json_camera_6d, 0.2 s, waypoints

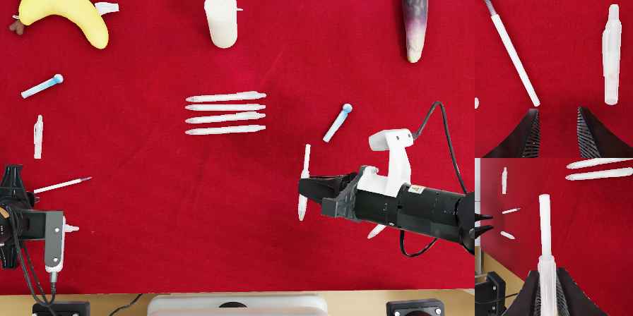R 102 39 642, -79 -16 59, 61 -10 79, 10. L -356 88 788, -5 -6 100, -7 100 6, 25. Camera 853, -1 -5 -100
{"right": {"position": [0.102, 0.039, 0.642], "rotation": [0.066, -0.983, -0.171, 0.610, -0.096, 0.787], "gripper": 0.010}, "left": {"position": [-0.356, 0.088, 0.788], "rotation": [0.996, 0.066, 0.058, -0.070, 0.996, 0.060], "gripper": 0.025}}

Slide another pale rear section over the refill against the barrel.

{"right": {"position": [0.102, 0.039, 0.642], "rotation": [0.066, -0.983, -0.171, 0.610, -0.096, 0.787], "gripper": 0.000}, "left": {"position": [-0.353, 0.114, 0.794], "rotation": [1.000, 0.024, 0.019, -0.023, 1.000, -0.016], "gripper": 0.026}}
